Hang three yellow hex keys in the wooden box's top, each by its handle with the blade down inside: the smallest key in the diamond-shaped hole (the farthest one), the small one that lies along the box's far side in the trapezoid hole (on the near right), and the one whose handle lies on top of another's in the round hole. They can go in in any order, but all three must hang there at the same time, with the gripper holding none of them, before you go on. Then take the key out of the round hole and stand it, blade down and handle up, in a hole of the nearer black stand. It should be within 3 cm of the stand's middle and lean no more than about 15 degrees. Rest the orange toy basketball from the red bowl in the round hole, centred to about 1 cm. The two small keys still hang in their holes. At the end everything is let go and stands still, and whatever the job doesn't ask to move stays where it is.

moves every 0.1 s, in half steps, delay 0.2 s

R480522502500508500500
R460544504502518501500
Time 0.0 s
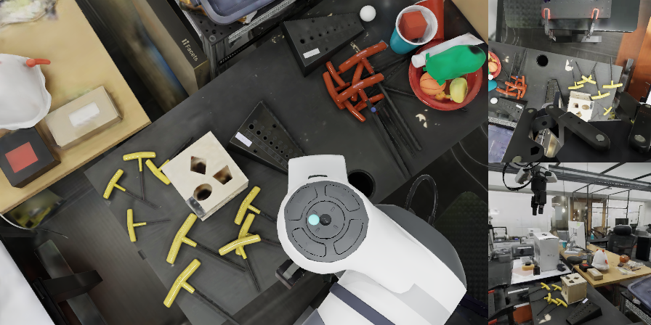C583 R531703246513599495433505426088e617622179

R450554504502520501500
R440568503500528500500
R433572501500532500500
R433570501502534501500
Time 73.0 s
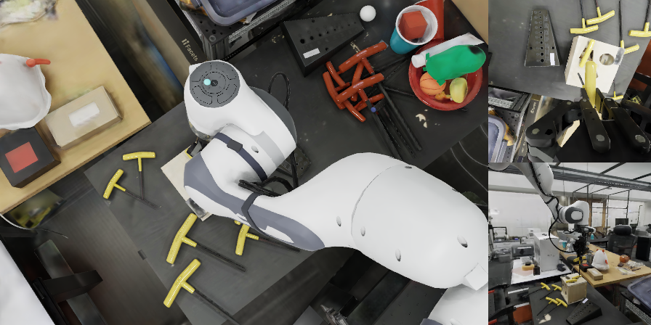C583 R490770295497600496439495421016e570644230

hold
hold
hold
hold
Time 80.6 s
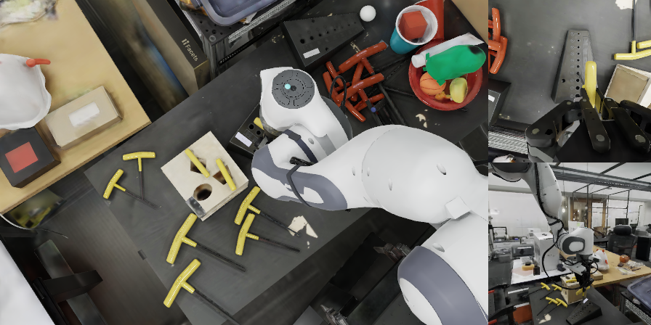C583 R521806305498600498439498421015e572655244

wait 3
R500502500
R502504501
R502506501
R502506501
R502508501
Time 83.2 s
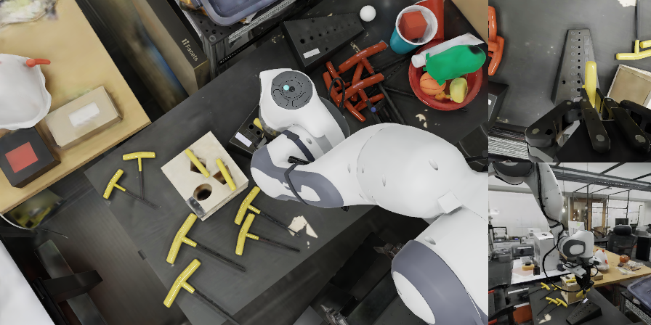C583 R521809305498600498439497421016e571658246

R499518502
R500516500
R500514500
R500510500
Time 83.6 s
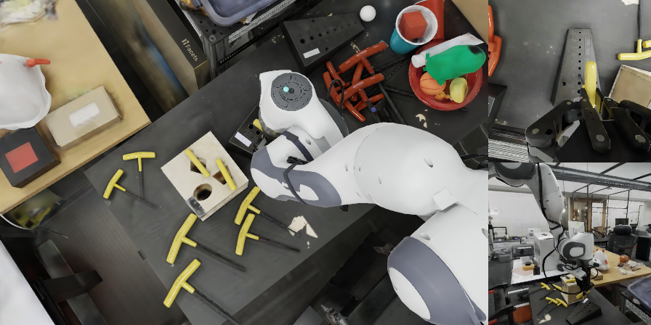C583 R521812305498600498439497421016e570659247

R502506501
hold
hold
hold
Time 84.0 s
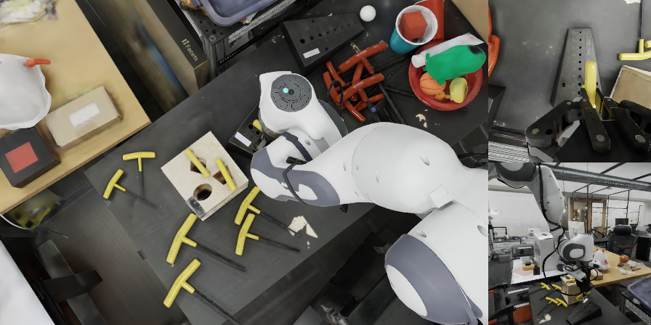C583 R521814305498600498439497421016e570661247

hold
R500500500500500500521
R500498500500500500521
R500500500500500500520
R500500500500500500511
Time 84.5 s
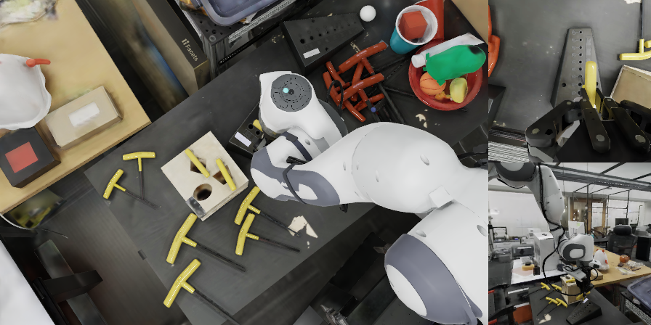C583 R521814305498600498438497421020e570661247

R505474489499500497500
R510450480
R522432483504510498508
R537418485508520498508
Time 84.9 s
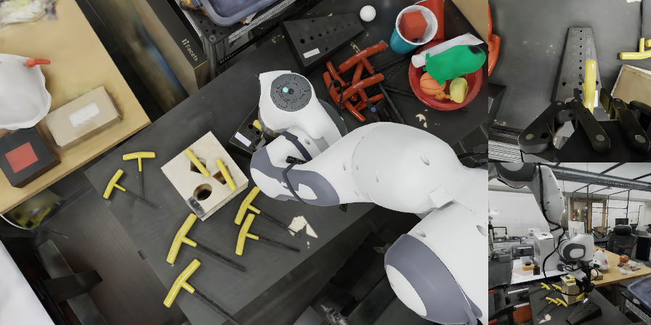C583 R520813306498600499439498421036e570660247

R567432490513528498514
R590450495515534498508
R591470490514532500506
R597482492513532501508
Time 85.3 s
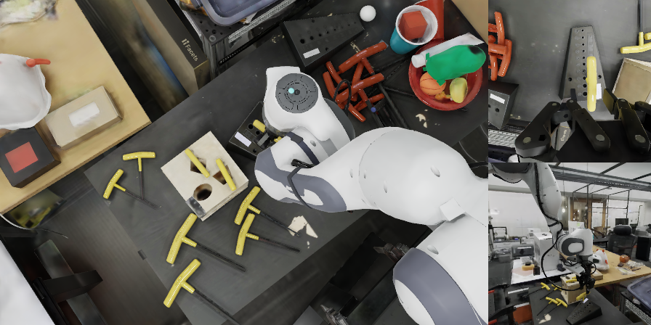C583 R524805308498600504431502427049e571655243

R598486495513532501508
R591486493513530501505
R594484497513532501507
R594482497513532501507
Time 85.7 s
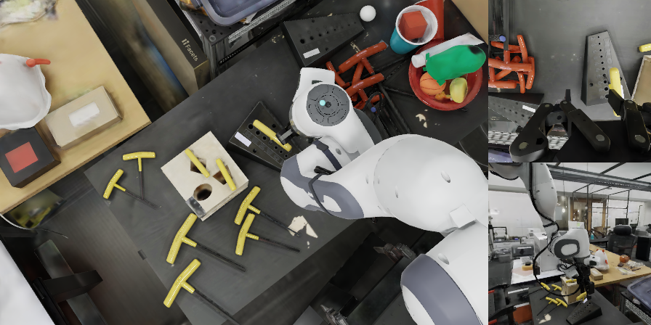C583 R537804311499599513420507440060e572651241

R588484496512532503506
R590484495512532503508
R592486496514534504508
R588488496512532503506
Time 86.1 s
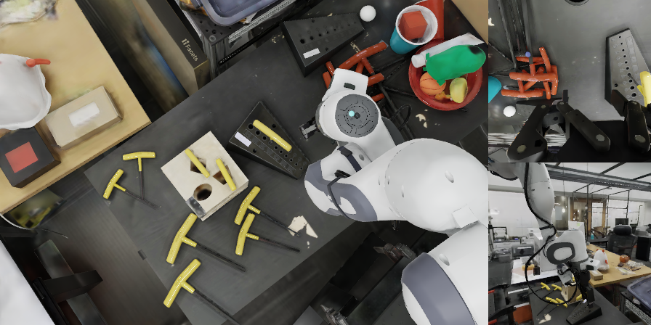C583 R551804314501598522412512454068e573650240

R589490497512534503500
R591492498514534504500
R585496496512532503500
R586502497513534501500
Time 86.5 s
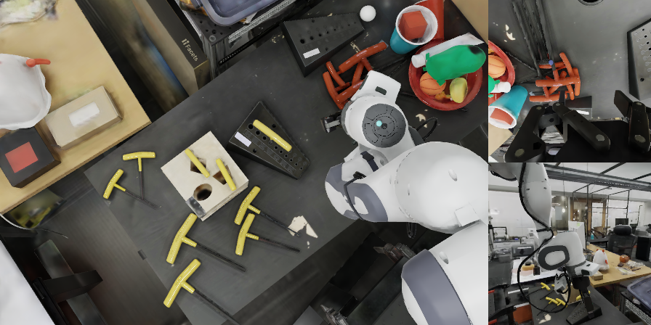C583 R564803317504596529405513470075e573650240

R590506499515536502500
R578508499513532501500
R583512502513532501500
R588512505515536502500
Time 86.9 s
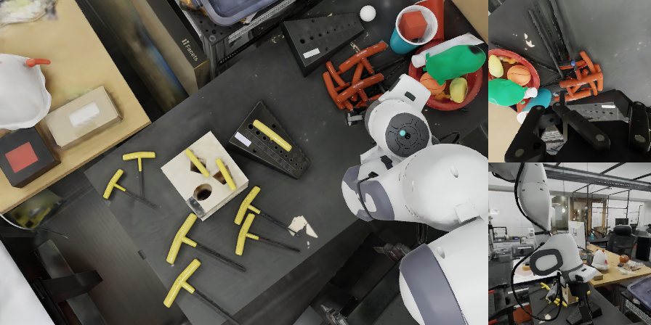C583 R577802320509593536402514488075e572651241

R576512503513532501500
R580516505513534501500
R585520508515538502500
R568520504513530501500
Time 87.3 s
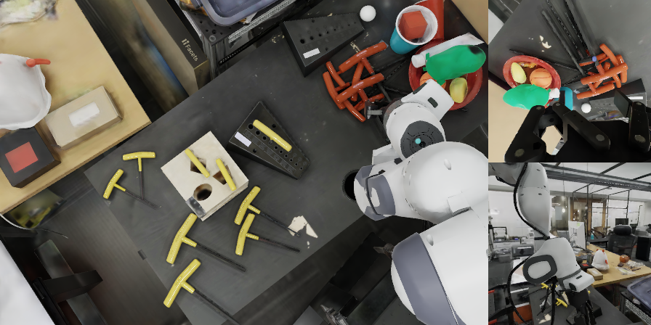C583 R589803323514590542401513506075e571655243

R566524508515534502500
R565526512518538502500
R560528516520544503500
R555530518522546502500
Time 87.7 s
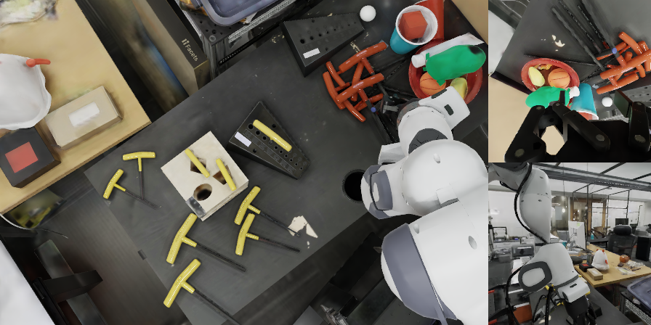C583 R599804325521586546403511523075e569660246

R541534518522548502500
R528538515523548500500
R521540515517536499500
R516542512510524499500
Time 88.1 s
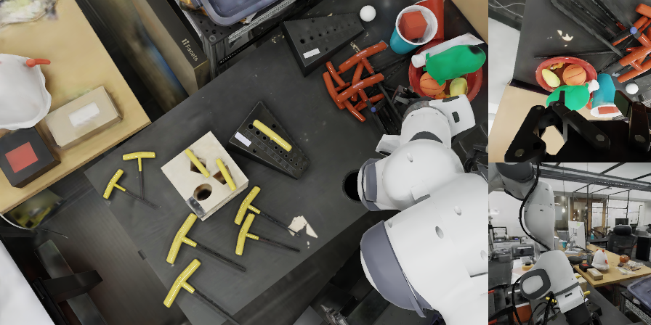C583 R607806328531581550412505547075e564668248

R518540509504516500500
R526534507502514501500
R527528505500512500500
R524528503499512502500
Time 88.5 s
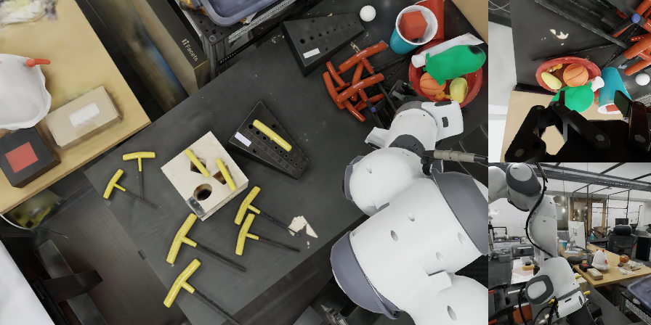C583 R607810331537577552418501557075e557677247

R521528501497510501500
R517528496497510501500
R516524493494508501500
R512520491494506501500
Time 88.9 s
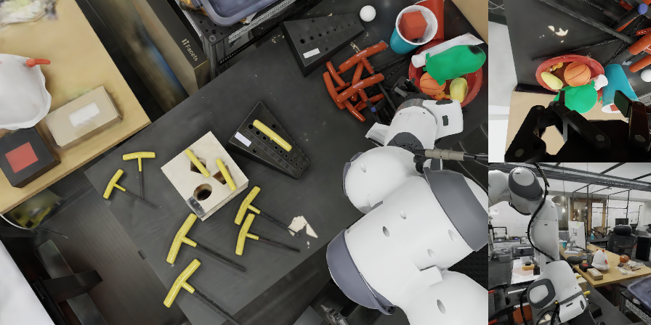C583 R609812333539575553420500559075e556680248

R512518489494506501500
R511516486494506501500
R511514486493506500500
R511514486493506500500
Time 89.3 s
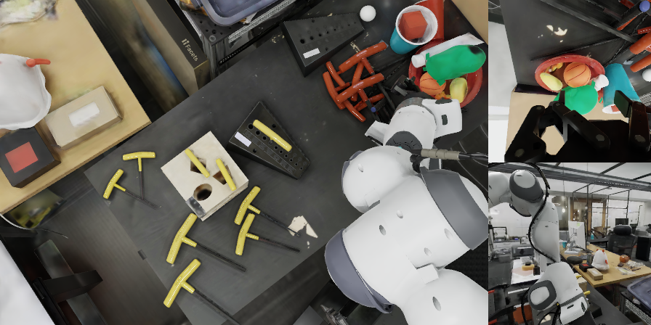C583 R609813334539575553420499560075e556682248

R511514486493504500500
R509514485493504500500
R511516483493504500500
R511516483493504500500
R511516483493504500500
R511514483493504500500
R509514485493504500500
R508512486494504501500
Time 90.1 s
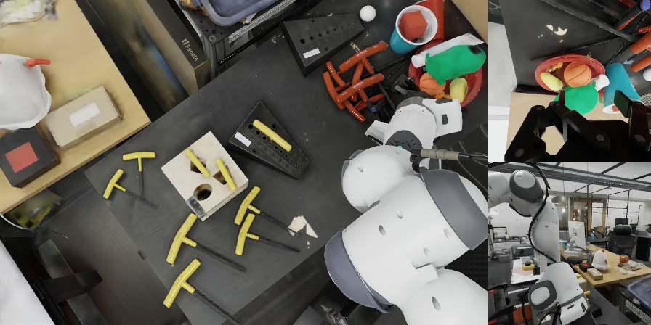C583 R610813334540575553420499561075e556682248

R507510488
R507510488
R507510488
R507510488
R506508490
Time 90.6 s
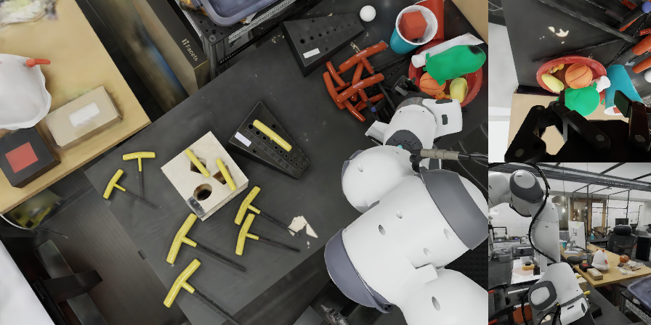C583 R610814333540576552421500561075e556682248

R504506493
R503504495
R500502496
R498502496
